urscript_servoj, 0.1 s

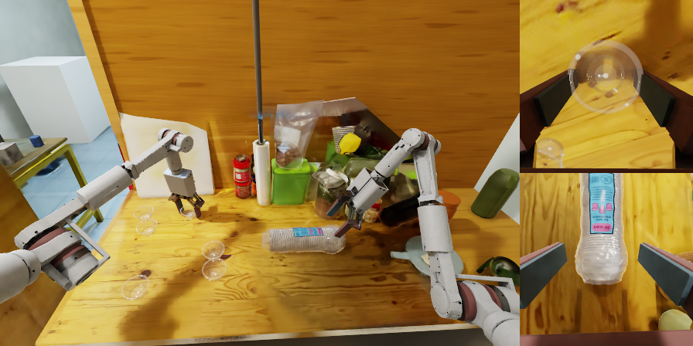R joints 152 -82 -88 -65 36 126 -77, 631 -231 89, 0 45 -89, 100 2 0, 77. L joints -150 -90 135 -51 -37 93 -13, 776 231 13, 10 -4 -99, -36 -93 0, 63. Torso joints 429. Base. Camera 109 0 623, 83 -2 -55, -2 -100 0
servoj([2.6607, -1.4366, -1.5359, -1.1352, 0.6314, 2.1994, -1.3365]) # right
rq_move(5) # right
servoj([-2.6147, -1.5780, 2.3619, -0.8855, -0.6429, 1.6224, -0.2284]) # left
rq_move(49) # left
set_torso([0.429])
set_base([0.000, 0.000, 0.0000])

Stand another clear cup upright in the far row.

rq_move(0) # right
rq_move(0) # left
set_base([0.000, 0.000, -0.0005])
